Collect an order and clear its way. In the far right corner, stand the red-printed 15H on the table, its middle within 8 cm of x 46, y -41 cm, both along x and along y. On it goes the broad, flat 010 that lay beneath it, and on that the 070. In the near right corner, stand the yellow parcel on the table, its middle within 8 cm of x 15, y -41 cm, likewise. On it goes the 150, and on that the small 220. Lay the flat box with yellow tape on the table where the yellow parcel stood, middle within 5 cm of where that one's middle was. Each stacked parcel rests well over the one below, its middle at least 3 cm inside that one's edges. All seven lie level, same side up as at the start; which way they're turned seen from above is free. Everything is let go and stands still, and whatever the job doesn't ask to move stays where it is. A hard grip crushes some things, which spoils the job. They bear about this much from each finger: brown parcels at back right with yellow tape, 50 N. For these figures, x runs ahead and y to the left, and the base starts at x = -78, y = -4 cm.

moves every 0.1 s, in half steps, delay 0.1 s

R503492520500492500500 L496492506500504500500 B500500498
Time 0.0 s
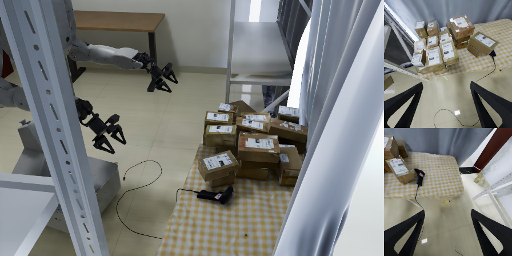C534 R425708516570562466466487407089e286673576 L474707653576562481465515408089e330673698 E500551

R509484542502482499500 L491488516501508502500
R510474564502472499500 L484478527501514502491
R509470573503468501500 L477478538501518504491
R510464594501460502500 L471472549501522504487
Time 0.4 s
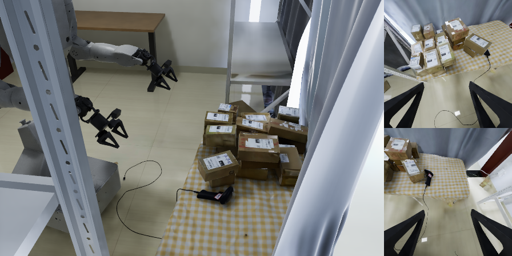C534 R427704525575562477479489403089e283672572 L472702653574562473456513411082e331672705 E500551

R513458608501454502500 L472464557501524504492
R516450622503446501500 L469458562503528503487
R518446621501444504500 L467456563504530505492
R524438619501444502500 L465454562504532505487
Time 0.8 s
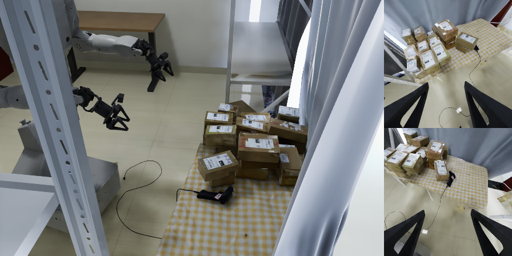C534 R430697550577564506515492401089e281670560 L466695661565563458439510421065e331667724 E500551

R526436618500444500500 L465450563503532503491
R524438619500444500500 L465450562503534503486e511432619
R525440623500444500500 L464452560503534503491e513426612
R529436621500444500500 L462452558504534505486e513422606
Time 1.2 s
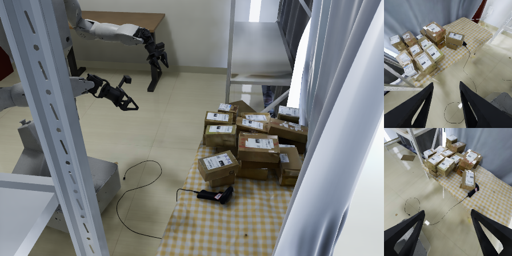C534 R433687577566565537553495415089e290666546 L459685670552565444423508437047e333656745 E500551

R532434624500442500500 L463450562504534505491e512420598
R533434633500438500500e628464465 L464452560504534505487
R532430648500434500500e645460478 L465456557506532504492
R533424662500428500500e664452494 L464458553504532505486
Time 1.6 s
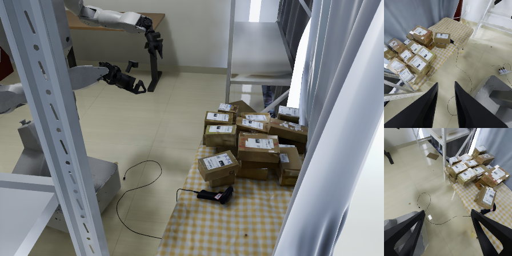C534 R436679598549566558578497437089e307661539 L452674680534566433409505458028e336642762 E500551

R534418677501422502500e683446513 L463456551504534505491
R533416686501418502500e692438533 L468460552506530504488
R534414690501416502500e699430550 L471462549506528504493
R532418678498420501500e692428561 L474470541503522503495
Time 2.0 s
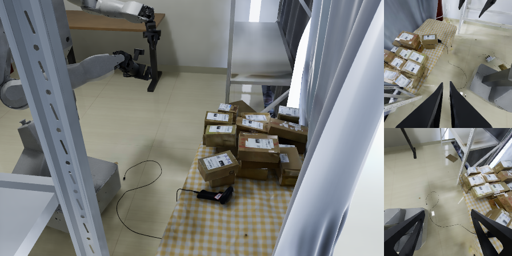C534 R440671619527566570593500464089e327656539 L445664688515568428402503482010e339629773 E500551

R530422666498424501500e680426569 L478476533503518503500
R526430642498436501500e655432570 L483486530503514503494
R522440620497446499500e628438566 L487490524503512503500
R516456579499466498500e582458545 L495494517
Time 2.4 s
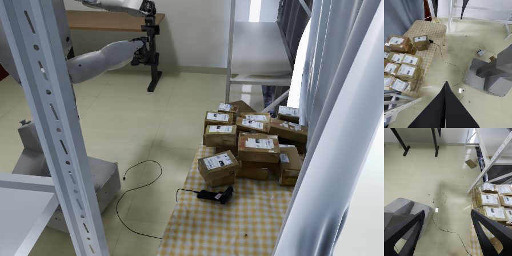C534 R442663639500566575600502497089e347648547 L440659694504569428400501496000e340622778 E500551

R512472538501488496500 L501498508
R500496506 L501502504
R496510495 L501502504
R497506499 L501502504
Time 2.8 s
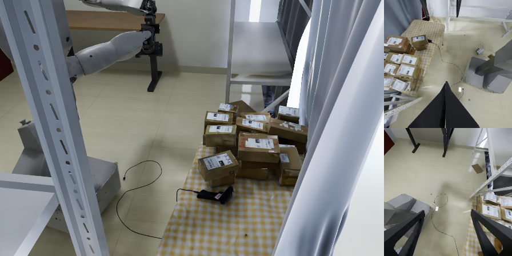C534 R444658647494567574600501508089e357643552 L440658695502570428400501498000e340621778 E500551

R497502503 L501502504
R497502503 L501502504
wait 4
B505500499
B510501498
B515501497
B518501497
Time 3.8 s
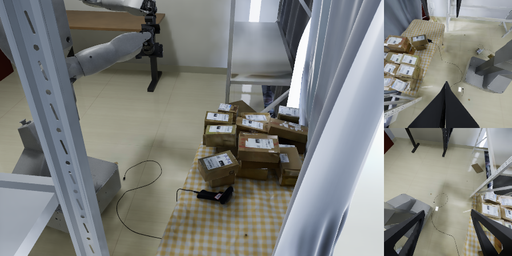C534 R445658646494566574600501507089e357643551 L441658695502570428400500498000e341621778 E500551

B520502496
B520502496
B520502496
B520502497
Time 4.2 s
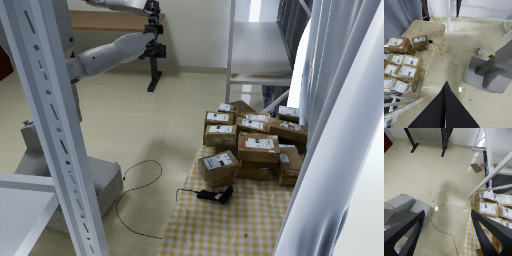C534 R450658644495566575600501506089e361643549 L446658692502570428400500498000e346621776 E500551

B520503497
B520503497
B520503497
B520503497
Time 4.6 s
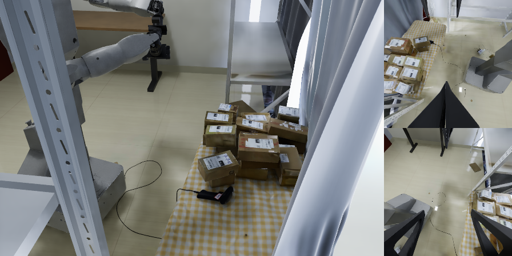C534 R454658641495566575600501506089e365643548 L451658690501570428400500499000e352621775 E500551

B520502496
B520502496
B520502496
B520503497
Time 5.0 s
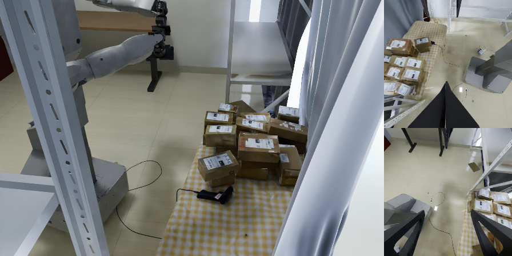C534 R459658639496566575600501505089e369643546 L456658687501570428400500500000e358621773 E500551

B520503497
B520503497
B520503497
B520503497
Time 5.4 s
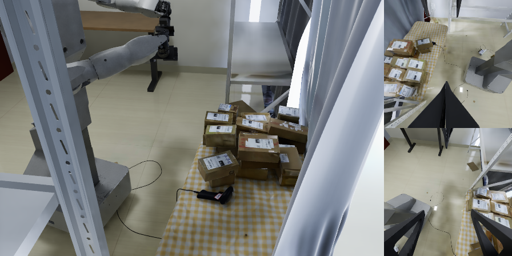C534 R464658637496566575600501504089e374643544 L461658685500570428400500500000e364621771 E500551

B520503497
B520503496
B520503496
B520502497
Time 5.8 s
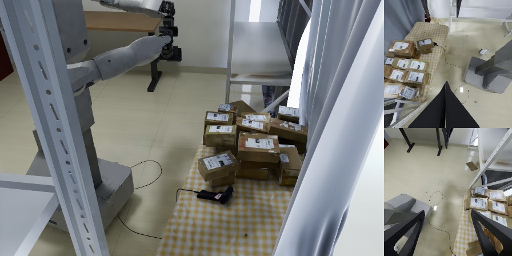C534 R469658634497566575600501504089e378643542 L467658683500570428400500501000e370621770 E500551

B520502497
B520502497
B520503497
B520503496
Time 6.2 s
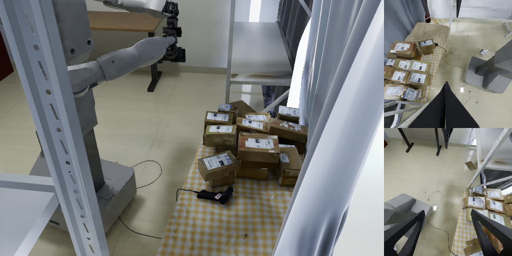C534 R474658632497566575600501503089e382643540 L472658680499570428400500502000e375621768 E500551

B520503496
B520503497
B520503497
B520503497
